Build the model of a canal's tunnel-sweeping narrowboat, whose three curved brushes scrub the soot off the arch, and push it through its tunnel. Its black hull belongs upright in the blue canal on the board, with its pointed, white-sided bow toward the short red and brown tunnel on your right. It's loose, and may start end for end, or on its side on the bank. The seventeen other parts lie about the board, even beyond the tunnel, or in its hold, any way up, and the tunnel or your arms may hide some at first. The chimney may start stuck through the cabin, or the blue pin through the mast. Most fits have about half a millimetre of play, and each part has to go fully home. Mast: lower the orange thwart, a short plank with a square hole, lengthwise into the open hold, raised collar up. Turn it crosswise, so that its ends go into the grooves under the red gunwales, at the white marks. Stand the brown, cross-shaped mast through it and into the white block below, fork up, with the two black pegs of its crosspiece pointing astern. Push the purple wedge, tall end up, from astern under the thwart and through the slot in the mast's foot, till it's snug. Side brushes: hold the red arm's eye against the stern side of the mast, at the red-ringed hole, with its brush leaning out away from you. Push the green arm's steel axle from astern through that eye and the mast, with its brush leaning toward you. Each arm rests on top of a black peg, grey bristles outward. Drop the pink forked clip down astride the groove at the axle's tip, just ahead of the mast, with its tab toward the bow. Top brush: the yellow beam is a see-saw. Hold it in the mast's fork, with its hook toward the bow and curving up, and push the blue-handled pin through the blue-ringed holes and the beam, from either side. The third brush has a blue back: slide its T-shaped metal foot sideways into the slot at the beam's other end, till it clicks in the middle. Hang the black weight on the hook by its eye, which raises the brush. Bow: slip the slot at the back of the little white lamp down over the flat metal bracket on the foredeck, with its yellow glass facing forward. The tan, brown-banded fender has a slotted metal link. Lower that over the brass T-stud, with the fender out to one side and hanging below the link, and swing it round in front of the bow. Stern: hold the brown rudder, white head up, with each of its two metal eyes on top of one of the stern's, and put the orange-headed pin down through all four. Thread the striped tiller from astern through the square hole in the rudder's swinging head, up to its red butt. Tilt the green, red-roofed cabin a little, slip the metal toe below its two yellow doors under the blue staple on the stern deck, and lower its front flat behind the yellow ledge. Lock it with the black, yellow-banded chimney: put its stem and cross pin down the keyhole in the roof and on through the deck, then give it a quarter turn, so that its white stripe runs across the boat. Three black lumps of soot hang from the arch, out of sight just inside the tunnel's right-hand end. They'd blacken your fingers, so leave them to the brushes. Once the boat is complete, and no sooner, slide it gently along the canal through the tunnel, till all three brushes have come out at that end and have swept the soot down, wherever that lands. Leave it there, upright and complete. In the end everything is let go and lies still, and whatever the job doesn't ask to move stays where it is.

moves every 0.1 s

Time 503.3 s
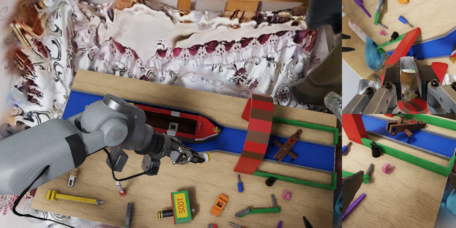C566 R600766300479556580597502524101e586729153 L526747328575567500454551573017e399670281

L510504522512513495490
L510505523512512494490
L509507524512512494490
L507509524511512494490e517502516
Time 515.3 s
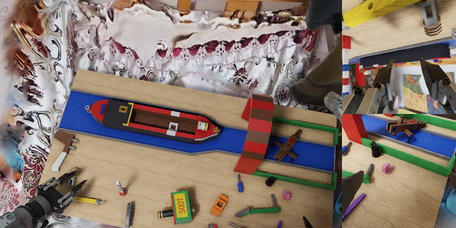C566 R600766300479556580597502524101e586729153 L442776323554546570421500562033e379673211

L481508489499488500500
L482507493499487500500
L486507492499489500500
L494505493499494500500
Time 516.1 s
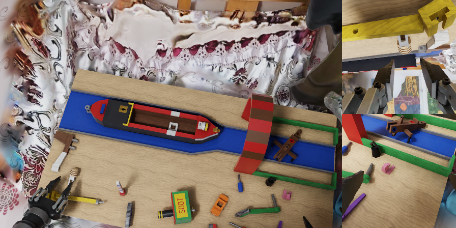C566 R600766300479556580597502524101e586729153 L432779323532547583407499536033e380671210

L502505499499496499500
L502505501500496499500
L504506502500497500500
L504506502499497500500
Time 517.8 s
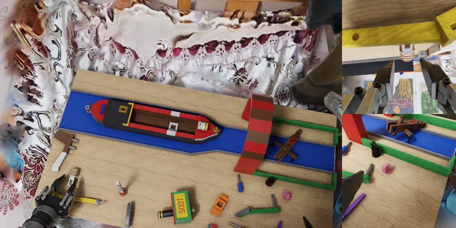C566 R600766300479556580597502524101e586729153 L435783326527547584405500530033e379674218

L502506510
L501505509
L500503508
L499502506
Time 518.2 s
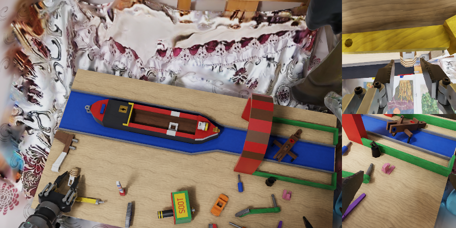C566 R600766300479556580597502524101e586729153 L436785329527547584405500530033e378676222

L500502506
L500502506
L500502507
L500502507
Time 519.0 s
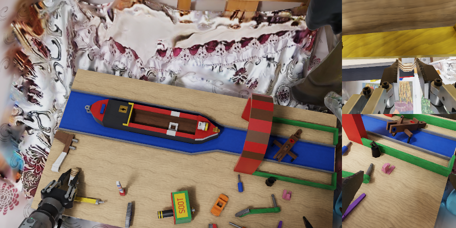C566 R600766300479556580597502524101e586729153 L436786331526547584404501530021e378677226

L499499501501500500480
L498499501501500500480
hold
hold
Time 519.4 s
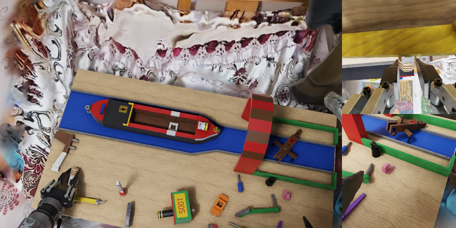C566 R600766300479556580597502524101e586729153 L436786332526547584405500530021e378677225

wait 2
L500493500
L500486500
L504472503499499500490
L508464504497499501490
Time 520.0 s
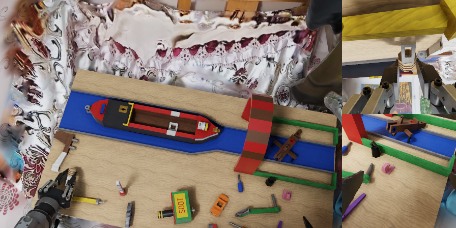C566 R600766300479556580597502524101e586729153 L435781330525550583404500529021e378675220

L524457511496499501490
L536455515495499501490
L543461517497501500490
L541470516499501500490
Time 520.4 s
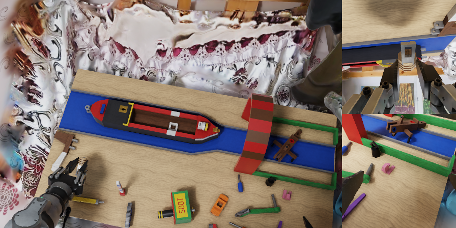C566 R600766300479556580597502524101e586729153 L447768335522558579403501526021e379676219

L537478513498500500490
L538481512497501500490
L538483514498501501490
L538483514498501501490
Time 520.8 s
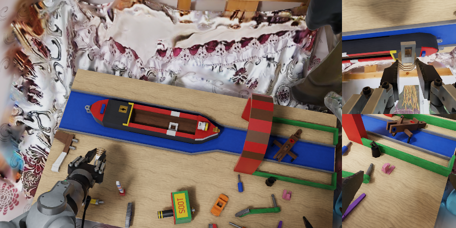C566 R600766300479556580597502524101e586729153 L460763340520562576403501525021e379678233

L539485513498501500490
L539486514499500500490
L538488513498500501490e512515545
L538489514498501501490e515517544
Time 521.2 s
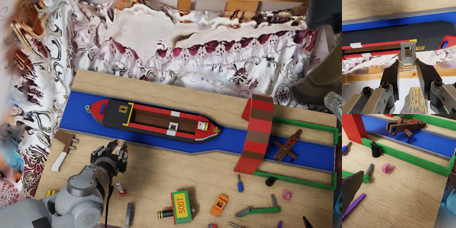C566 R600766300479556580597502524101e586729153 L474759344519566573403501524021e383682252

L538491514498500500490
L537493514498500500490
L537492514498500500490
L536493515498500501490
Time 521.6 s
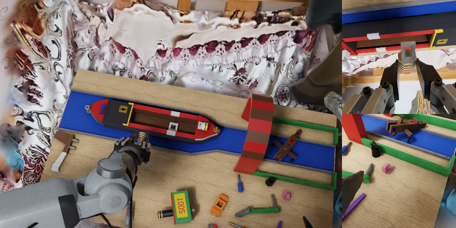C566 R600766300479556580597502524101e586729153 L488758349518569570403501524021e391685269

L537493515498500501490
L537494515498500500490
L536495516498499500490e531511534
L535496516498499501490e533511532
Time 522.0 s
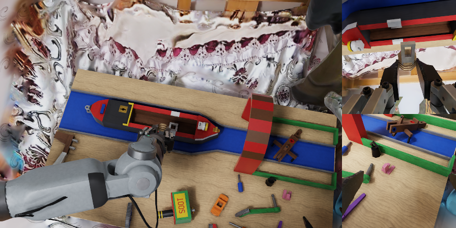C566 R600766300479556580597502524101e586729153 L502757354517572567403501523021e402688284

L523498509
L522499509499500500490
L528502510497499500490
L537501513497499500490
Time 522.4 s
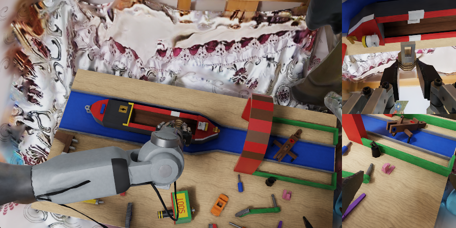C566 R600766300479556580597502524101e586729153 L513758358516575564403501523021e413690294

L535501515497499501490
L535503515497499501490
L535504515497499501490
L534508514496499501490e538493519
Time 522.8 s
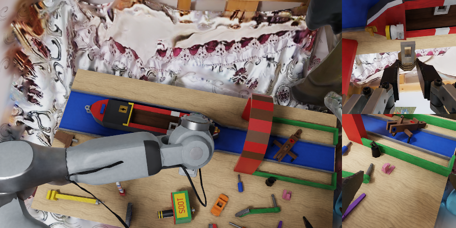C566 R600766300479556580597502524101e586729153 L527761362514579560402501522021e428691303

L532511514496499501490e538492517
L526512514497498502490
L516509509497499501490
L511511505497499501490
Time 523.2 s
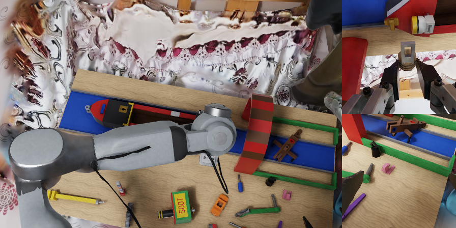C566 R600766300479556580597502524101e586729153 L536765367512582556402501521021e440690308

L509514504497499501490e515497504
L510515502497499501490e515496504
L505510504498499501490
L505508503
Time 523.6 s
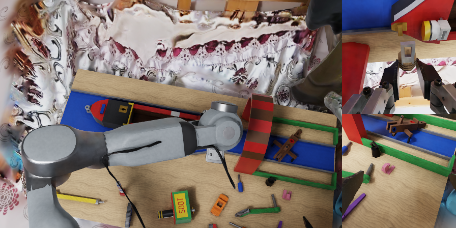C566 R600766300479556580597502524101e586729153 L539770368511584553402501519021e445689309

L504506502
L502507500499500500490
L502506500
L501507499e504496501
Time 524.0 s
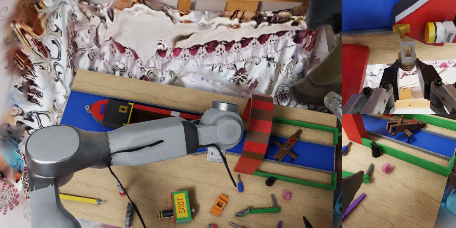C566 R600766300479556580597502524101e586729153 L540772368511584552402501519021e446690309

L502507499499500501490e504496502
L500506501
L501502501
hold
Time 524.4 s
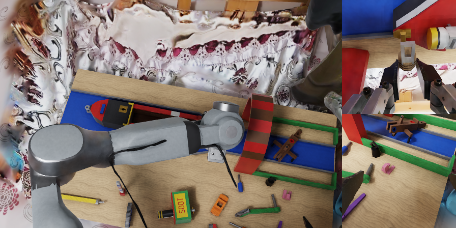C566 R600766300479556580597502524101e586729153 L540774368510585552402500519021e447690310

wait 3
L501503499
L502505499
L501507498501500499490
L501507499
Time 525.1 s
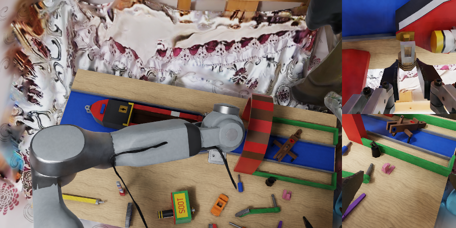C566 R600766300479556580597502524101e586729153 L541776368511584553402501519021e447691310

L500505498
hold
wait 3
L500501500
L500502500
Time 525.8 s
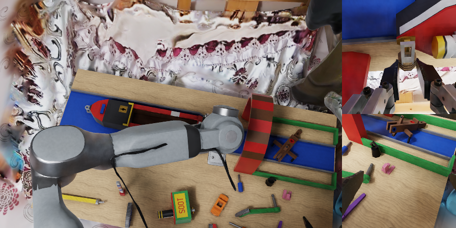C566 R600766300479556580597502524101e586729153 L541777368511584553402501519021e447691309

L500504500
L499505499
L499505499
L499506498
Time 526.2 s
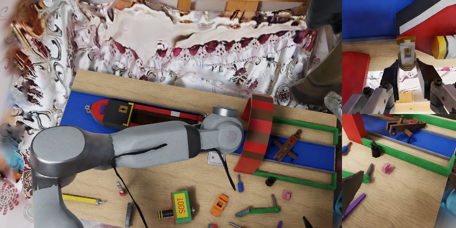C566 R600766300479556580597502524101e586729153 L541777368511584553402501519021e447692309

L499507498
L499508498
L499507498
L499506498
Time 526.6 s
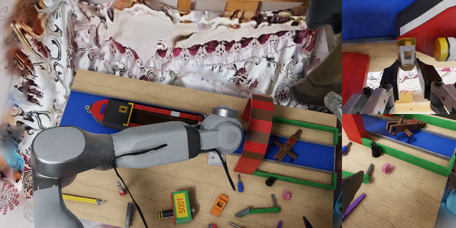C566 R600766300479556580597502524101e586729153 L541778368511584553402501519021e447692309

L499505497
L499505497
L499505497
L499504497
L499504497
L499505497
L499504497
L499504497
L499504497
L499504497
L499502497
L499500497
L499497498
L499494498
L500492499
L501491501
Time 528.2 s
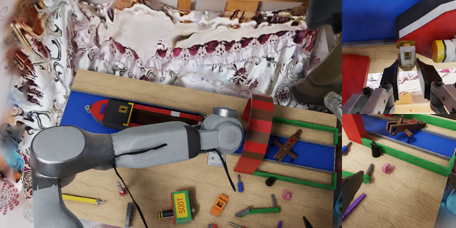C566 R600766300479556580597502524101e586729153 L540777367511585552402501519021e447691309

L501493502
L501495502
L500496501
L500496501
L500496501
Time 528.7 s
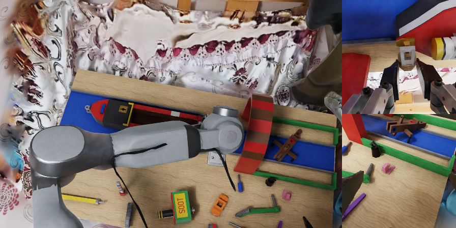C566 R600766300479556580597502524101e586729153 L541776367511585552402501519021e447691309

L501496502
L501497501
hold
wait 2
L500500500503500499490
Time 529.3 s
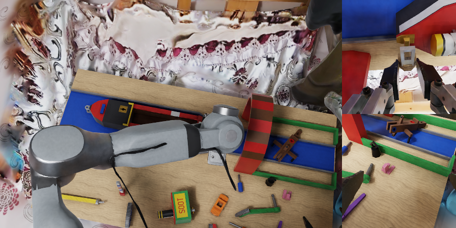C566 R600766300479556580597502524101e586729153 L541775368511584554402501519021e447691309

L500501500506500499490
L500505497507501499490
L500506496507501499490
L499506496504500499490
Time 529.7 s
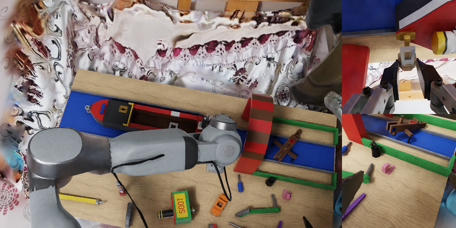C566 R600766300479556580597502524101e586729153 L541775369513578562402501519021e445692309

L499505496
L499503498
L499502499
L499502499
L499502499
hold
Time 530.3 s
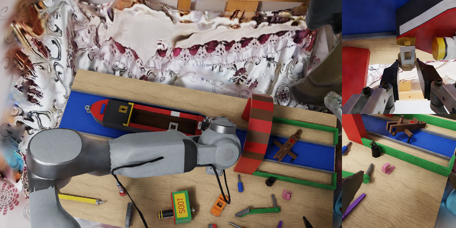C566 R600766300479556580597502524101e586729153 L541776368513577562402501519021e445693309

hold
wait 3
L500501500501501500490
hold
hold
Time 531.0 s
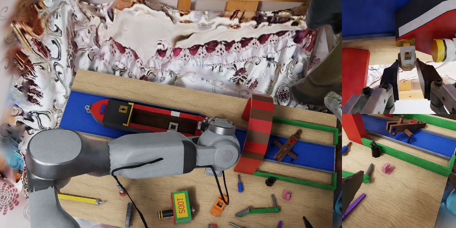C566 R600766300479556580597502524101e586729153 L541776368513577562402501520021e445693308

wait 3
L500501500
L500502500
L500504500
L500504500
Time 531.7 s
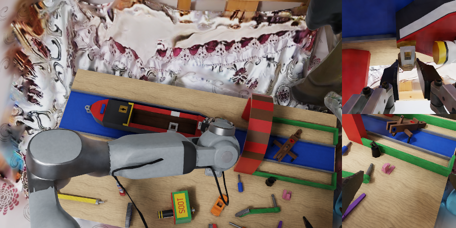C566 R600766300479556580597502524101e586729153 L541777368513577563402501520021e445693308

L499504500
L500503500
L500503500
L500503501
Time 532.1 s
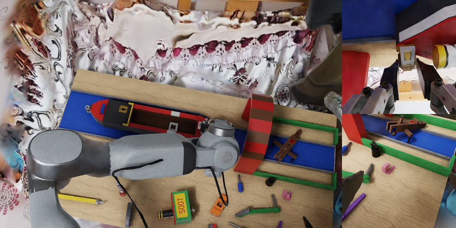C566 R600766300479556580597502524101e586729153 L541778368513577563402501520021e445694308

L500504501
L500504500
L500503500
L500501500
